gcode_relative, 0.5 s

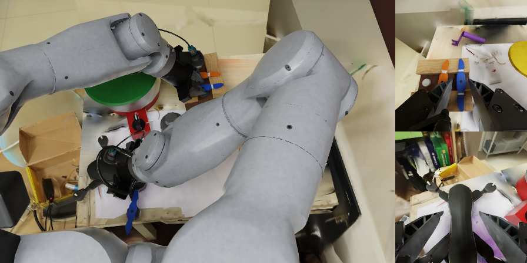R 304 39 33, 23 59 -78, 93 -37 0, 73. L 486 -184 88, 8 -50 -86, -100 -8 -5, 33. Camera -19 -193 876, 44 3 -90, -8 -99 -7

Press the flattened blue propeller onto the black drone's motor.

T1 G91 G1 X-0.3 Y-0.2 Z-5.5 A-0.1 B0.0 C-0.3 S40.5
T2 G91 G1 X-0.3 Y-1.3 Z0.6 A-0.1 B0.2 C0.0 S4.4
